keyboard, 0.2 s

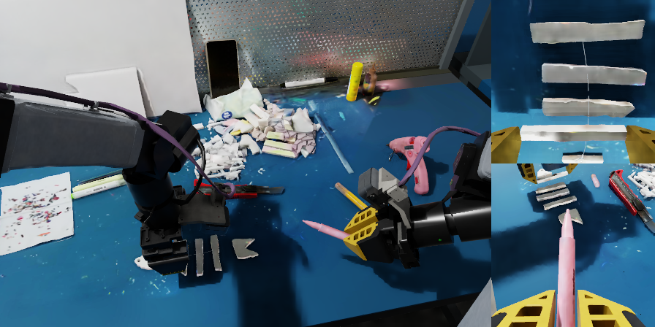R 157 484 353, -83 51 20, 26 4 96, 11. L -118 549 385, 9 99 6, 15 5 -99, 69. Camera 579, 0 69 73, 100 0 0

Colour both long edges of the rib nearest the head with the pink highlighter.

R> x11 L> x5
